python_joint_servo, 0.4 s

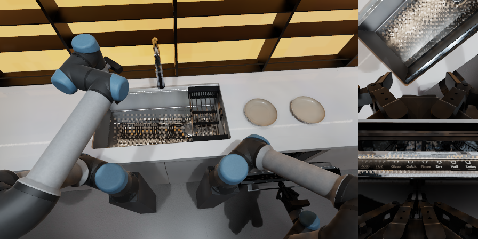R joints -323 -38 122 -110 -56 -165, -29 -612 -133, 93 0 -37, 0 -100 0, 1. L joints -204 -116 115 -88 -89 17, 334 256 316, -1 3 -100, -65 -76 -1, 85. Camera -197 -16 1027, 48 -3 -87, -7 -100 0
right.servo_j([-5.639, -0.667, 2.123, -1.923, -0.979, -2.871])
right.gripper.move(0.001)
left.servo_j([-3.558, -2.019, 2.006, -1.541, -1.551, 0.290])
left.gripper.move(0.085)

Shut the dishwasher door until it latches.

right.servo_j([-5.595, -0.697, 2.181, -1.960, -0.941, -2.845])
right.gripper.move(0.000)
